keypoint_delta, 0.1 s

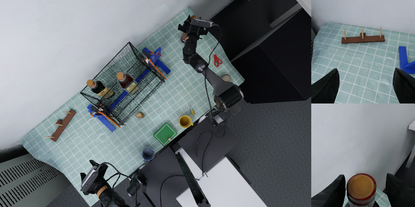R 191 846 455, 18 36 91, 98 -1 -19, 48. L -305 785 -262, -69 56 46, 58 5 81, 60. Camera 1085, 0 100 4, 100 0 0

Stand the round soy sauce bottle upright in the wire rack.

R498505501542501492454502509 L500500500498500497503501504
